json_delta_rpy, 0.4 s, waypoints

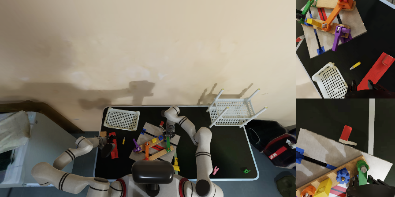R 349 -126 122, -17 0 -99, -1 -100 0, 30. L 322 268 151, 32 -30 -90, -64 63 -44, 34. Camera -12 21 1329, 50 0 -87, 0 -100 0

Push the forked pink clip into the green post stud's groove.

{"right": {"position": {"x": 3.1, "y": 0.3, "z": 18.5}, "grip": 0.58}, "left": {"position": {"x": 0.1, "y": -0.2, "z": 0.2}, "grip": 0.54}}
